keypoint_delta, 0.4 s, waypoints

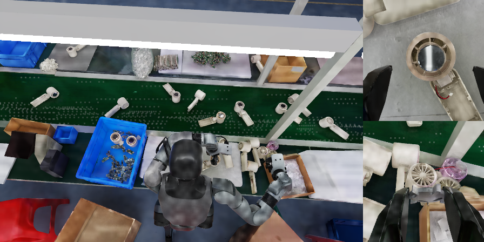R 463 988 356, 3 53 85, 98 -18 8, 31. L 190 1026 376, 25 96 -7, -11 -4 -99, 77. Camera 1108, 1 87 50, 100 -2 0

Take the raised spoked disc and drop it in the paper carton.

R575504462585548452524564430 L504504497491507507487499517
